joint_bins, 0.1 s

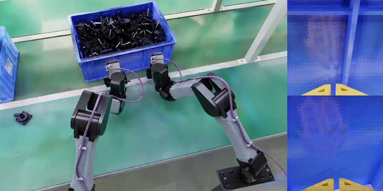R joints 30 143 90 37 32 8, 590 -67 50, 97 -5 -23, -4 -100 1, 0. L joints -24 134 72 52 -27 -6, 568 140 75, 99 5 -16, 6 -100 3, 0. Camera -132 127 909, 53 -10 -84, -19 -98 0

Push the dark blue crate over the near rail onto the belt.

127 129 130 128 126 128 0 130 130 134 124 128 128 0
